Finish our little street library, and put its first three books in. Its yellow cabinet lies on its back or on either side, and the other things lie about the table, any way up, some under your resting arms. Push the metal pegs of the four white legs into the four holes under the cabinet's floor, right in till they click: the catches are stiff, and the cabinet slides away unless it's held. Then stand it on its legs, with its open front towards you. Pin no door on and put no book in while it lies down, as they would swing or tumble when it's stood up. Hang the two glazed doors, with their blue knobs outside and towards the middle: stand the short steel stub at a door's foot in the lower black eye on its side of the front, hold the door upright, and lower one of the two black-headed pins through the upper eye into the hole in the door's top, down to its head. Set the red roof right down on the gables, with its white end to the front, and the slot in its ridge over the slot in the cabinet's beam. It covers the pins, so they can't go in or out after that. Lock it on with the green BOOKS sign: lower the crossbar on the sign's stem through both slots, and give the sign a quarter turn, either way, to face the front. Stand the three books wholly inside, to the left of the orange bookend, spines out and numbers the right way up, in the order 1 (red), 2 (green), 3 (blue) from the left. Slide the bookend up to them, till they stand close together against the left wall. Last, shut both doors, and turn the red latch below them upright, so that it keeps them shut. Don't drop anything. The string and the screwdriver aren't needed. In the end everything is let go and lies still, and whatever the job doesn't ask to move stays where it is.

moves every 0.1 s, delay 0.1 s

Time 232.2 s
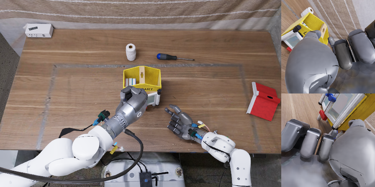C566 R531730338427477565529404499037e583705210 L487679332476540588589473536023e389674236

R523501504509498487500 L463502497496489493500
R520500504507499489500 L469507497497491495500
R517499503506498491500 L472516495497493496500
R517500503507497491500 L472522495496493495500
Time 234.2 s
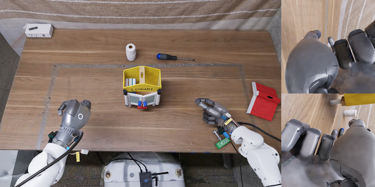C566 R563731345408507540473417451037e610689211 L433706326459571557540458581023e396676186

R518503503506494489500 L461503496495489493500
R518503503505495490500 L462502497496490494500e507503491
R520504503506494488500 L463502497496490494500
R524503504507492485500 L463502497496489493500
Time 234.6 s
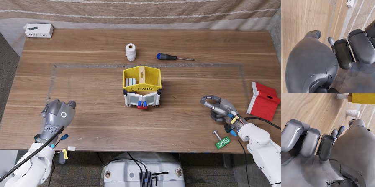C566 R570731347407518532465427441037e615684213 L419708324461579547524460588023e398676183

R527503505507491484500 L470501498497492496500
R526502505506491484500 L478501498498495497500
R525502506505491484500 L490500499499497499500
R525502506504491483500 L495501499
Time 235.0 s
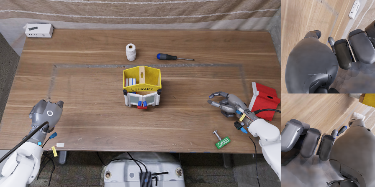C566 R579732349410536522459442430037e620678217 L410708323461582541514461591023e399677182

R526501506503491483500
R526500506503491483500 L502501500
R526500506503491483500
R525501506503490483500
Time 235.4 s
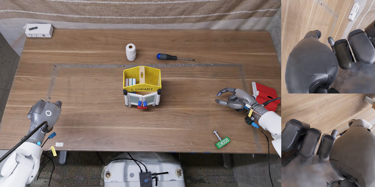C566 R589732351419557513457456421037e624671222 L410708323461582541514461591023e399677182

R525501506503491483500
R525501506503491483500
R524501505501491483500
R524500505500492482500
